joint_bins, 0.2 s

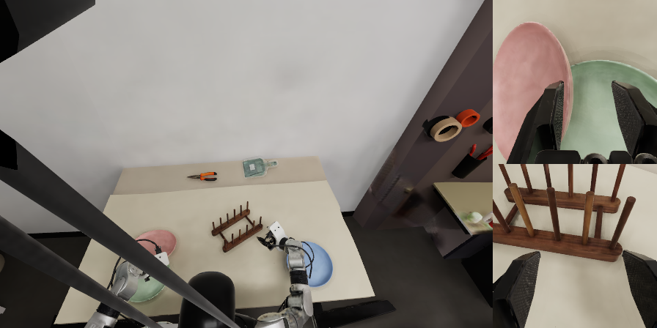R joints -35 -37 0 18 18 28 50, 391 -169 85, 65 61 -45, 68 -73 0, 62. L joints 1 81 10 -22 -14 32 -55, 266 242 97, 46 -25 -85, -86 -37 -36, 32. Camera -111 -56 1020, 70 -4 -71, -3 -100 2

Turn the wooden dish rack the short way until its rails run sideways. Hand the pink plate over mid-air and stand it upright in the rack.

114 132 134 140 125 128 129 185 127 152 123 145 146 95 112 96
